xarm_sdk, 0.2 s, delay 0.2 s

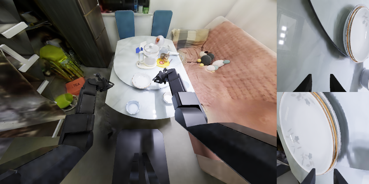R 648 -120 91, 25 64 -73, -27 -68 -69, 20. L 580 234 117, 47 -56 -68, 19 -69 70, 20. Base. Camera 218 25 636, 50 0 -87, -1 -100 0
right.set_servo_cartesian([648.3, -119.6, 91.2, -136.6, 0.3, -21.4])
right.set_gripper_position(172)
left.set_servo_cartesian([580.3, 234.4, 117.3, 134.4, -12.2, 27.9])
left.set_gripper_position(166)
base.move(0.0, 0.0, 0.0)

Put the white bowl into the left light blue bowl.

right.set_servo_cartesian([613.1, -166.4, 91.8, -142.2, -2.4, -20.3])
right.set_gripper_position(171)
left.set_servo_cartesian([580.4, 234.5, 117.4, 134.4, -12.3, 27.9])
left.set_gripper_position(173)
